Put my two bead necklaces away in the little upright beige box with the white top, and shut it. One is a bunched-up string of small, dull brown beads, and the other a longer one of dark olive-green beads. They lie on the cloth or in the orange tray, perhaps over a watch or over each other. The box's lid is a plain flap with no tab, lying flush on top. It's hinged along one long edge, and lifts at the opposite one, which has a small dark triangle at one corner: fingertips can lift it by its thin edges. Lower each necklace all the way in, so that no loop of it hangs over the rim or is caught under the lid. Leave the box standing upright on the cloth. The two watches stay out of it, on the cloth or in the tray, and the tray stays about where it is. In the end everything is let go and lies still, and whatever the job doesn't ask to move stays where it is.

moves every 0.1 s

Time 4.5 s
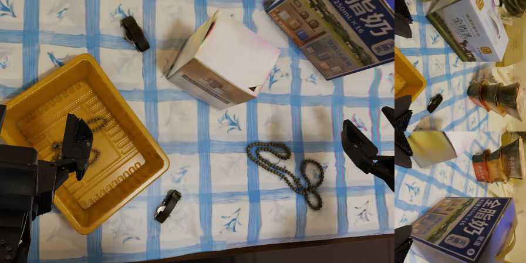C572 R629657275475556579596501530082e632646153 L490659272510557581599498489082e471648151

L510502501502502499460
L521504502504503499460
L539511501505506499460
L552513502507508498460e476485487
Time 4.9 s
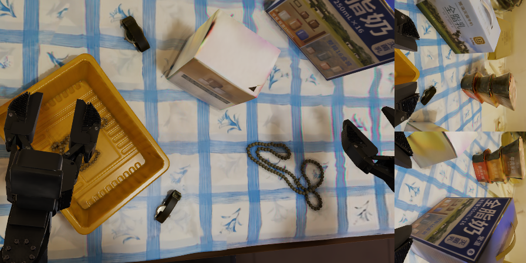C572 R629657275475556579596501530082e632646153 L500659275514550586599497485043e467645147

L561516501508510497460e478488494
L563518501508510497461
L565517501508510497474
L565514502509510497489
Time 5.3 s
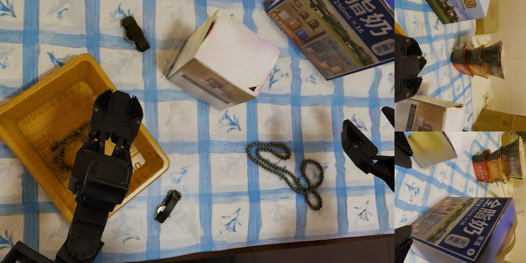C572 R629657275475556579596501530082e632646153 L523664277527537589596497473000e464644148

L565513503510510497500
L564514503510510497500
L564513504510510497500
L563512505510509497500
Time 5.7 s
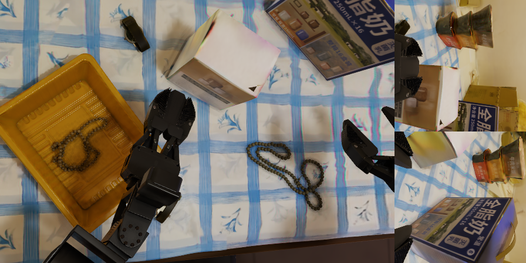C572 R629657275475556579596501530082e632646153 L548669279539523589592498460000e469648154

L552509504508508498500
L543508503506506498500
L526504503505504499500
L516503501503503499500e502503512
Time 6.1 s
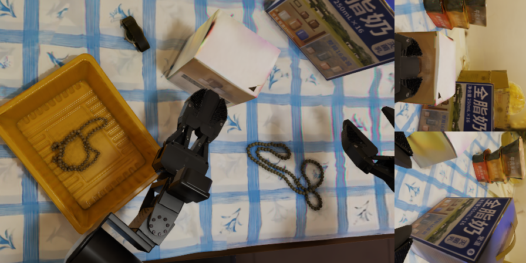C572 R629657275475556579596501530082e632646153 L563672280546514587588499453000e475652160

L506501501e497501509
L502501500
L500500500
hold
hold
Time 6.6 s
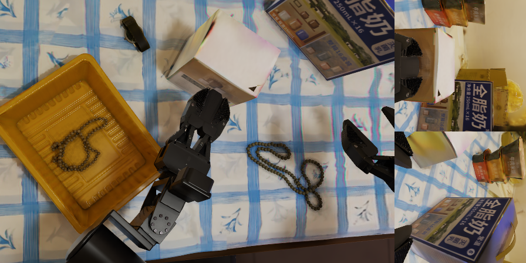C572 R629657275475556579596501530082e632646153 L564672281547513587588500452000e475652162

R500500500500500500460 L504499508
R500500500500500500460 L508497515
R500500500500500500460 L510492516
R500500500500500500463 L509490513
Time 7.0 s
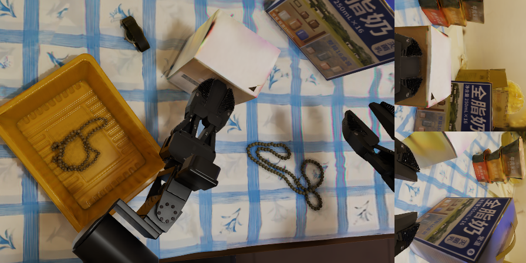C572 R629657275475556579596501530044e632646153 L566671286547514587588500453000e477653166

R500500500500500500480 L505487507e496501514
R500500500500500500489e507496497 L503483503e492499512
Re508495496 L501480501
R504501499 L501480500
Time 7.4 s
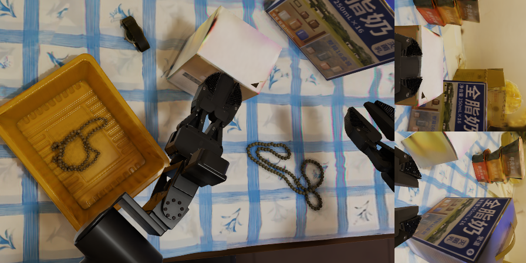C572 R629657275475556579596501530029e634645153 L567665287547514587588500452000e476653170

L501480502
L501480504
L502478506e498500513
L503476507e498500516
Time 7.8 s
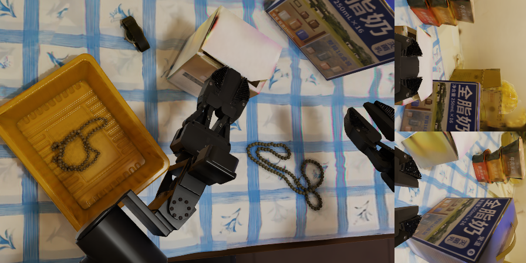C572 R629657275475556579596501530029e634645152 L567658288547514587588500453000e476653172

Re508495497 L505476509
Re509495497 L506477510
R502500500 L508478514
L508478517
